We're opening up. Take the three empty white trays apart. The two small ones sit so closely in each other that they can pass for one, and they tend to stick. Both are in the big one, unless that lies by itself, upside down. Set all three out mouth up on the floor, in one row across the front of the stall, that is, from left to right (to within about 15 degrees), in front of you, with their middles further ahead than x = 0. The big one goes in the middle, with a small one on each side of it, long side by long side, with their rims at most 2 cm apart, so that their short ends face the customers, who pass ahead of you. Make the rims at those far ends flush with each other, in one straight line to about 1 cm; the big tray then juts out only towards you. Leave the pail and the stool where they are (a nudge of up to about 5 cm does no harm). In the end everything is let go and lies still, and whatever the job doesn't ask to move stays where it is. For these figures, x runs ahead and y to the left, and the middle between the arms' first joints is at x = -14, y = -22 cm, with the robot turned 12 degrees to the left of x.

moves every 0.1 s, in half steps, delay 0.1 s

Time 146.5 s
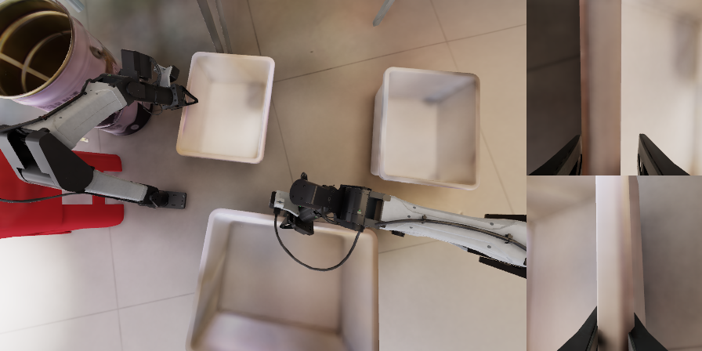C583 R505637226444572459515557581016 L420654340548583529587451496040

R502356521517506510490 L457414500508502499500
R511374539516510508490 L464404480507506497500
R522400554512512504490 L469400465506506498500
R529438570511516500490 L475406460507506497500
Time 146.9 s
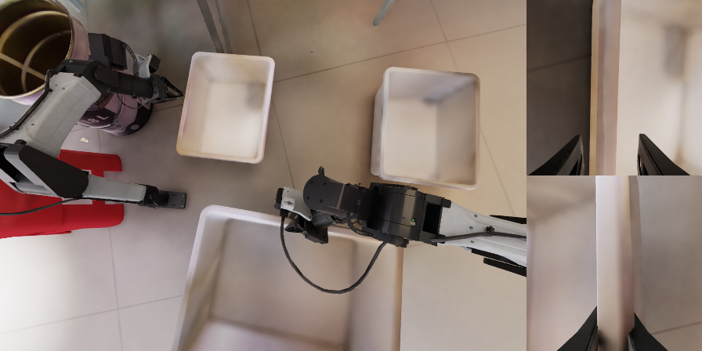C583 R508614230441573465517553583016 L412639338547583529588452498040

R529462577511516500490 L483416464508506499500
R530474574508516499490 L484426461506506498500
R523486551506508500490 L490454476504506498500
R526482548504508500490 L488454477
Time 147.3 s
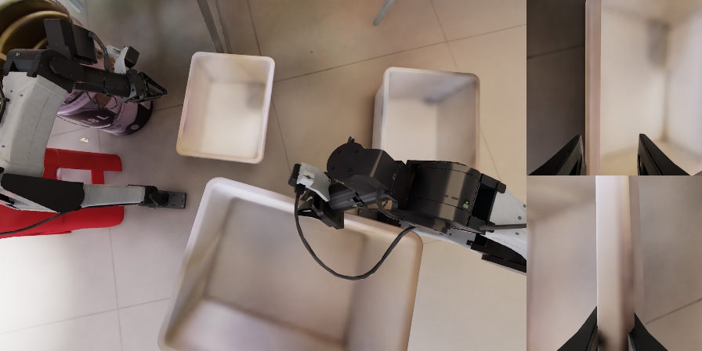C583 R513607242438574474527551582016 L409625330547583531587452496040

R531482550504510500490 L487448469
R540478561503514501490 L484434461
R529480544503510501490 L490446476506504498500
R533484545501512502490 L497472493506504498500
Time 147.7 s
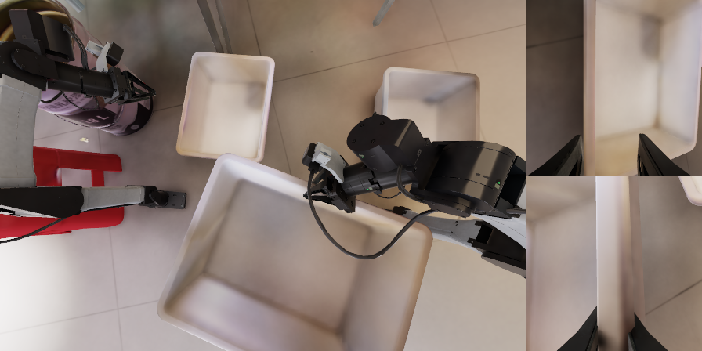C583 R518604252436574481534550580016 L406615324547583530587452496040

R539490549500516500490
R547494558499520498490 L499510503
R552500563499526498490 L499510503
R552504563499528498490 L501510502
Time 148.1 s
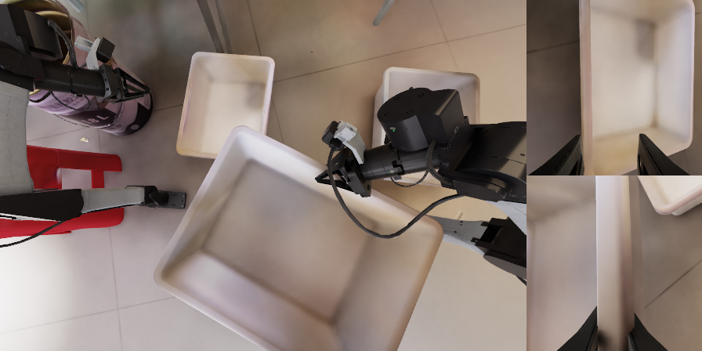C583 R525601262433573490543550576016 L406612324548582533587452494040

R553510562498528496490 L502510504
R557520561495530493490 L502510504
R558532563492532490490 L502510504
R554538558490532491490 L501510502
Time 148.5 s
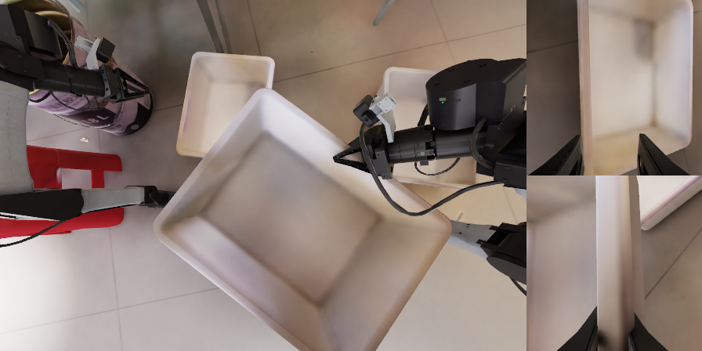C583 R534597273430571504553549569016 L406612324548581532587451493040

R559536556490534491490 L499506503
R564534556490538491490 L500504500
R554530547491532493490
R556532548491536493490
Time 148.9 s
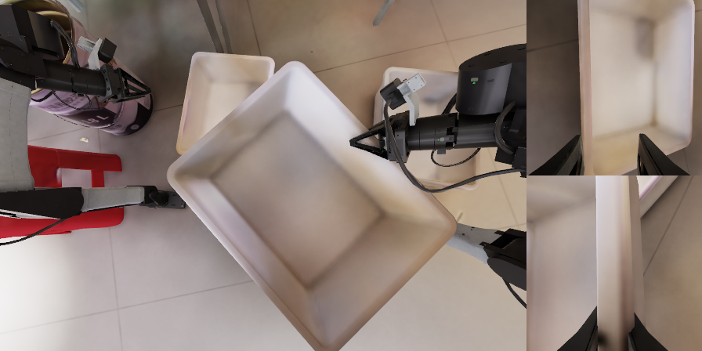C583 R544597282432572516566549557016 L406613324549582531587451493040

R562534551491538495490
R555534545491534493490
R560534547491536493490
R563536550489540494490
